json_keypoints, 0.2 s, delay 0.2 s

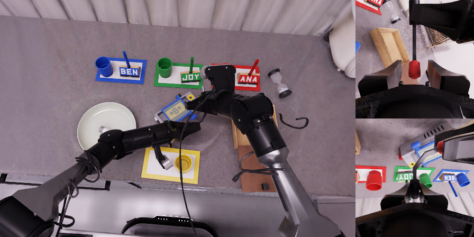R 437 -93 178, 49 30 -82, -26 94 19, 16. L 362 -63 151, 33 -93 -15, -34 -27 90, 39. Camera 152 -26 762, 35 1 -94, 5 -100 1
{"right": {"points": [377.8, -129.3, 275.7, 441.4, -109.7, 174.3, 432.0, -75.8, 181.2]}, "left": {"points": [322.3, 49.3, 169.4, 351.5, -70.6, 177.5, 371.8, -54.6, 124.2]}}

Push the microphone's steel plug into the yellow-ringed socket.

{"right": {"points": [377.8, -129.4, 275.7, 439.3, -102.2, 175.9, 434.1, -83.3, 179.8]}, "left": {"points": [323.2, 49.4, 169.4, 360.1, -64.8, 159.4, 366.9, -59.3, 141.4]}}
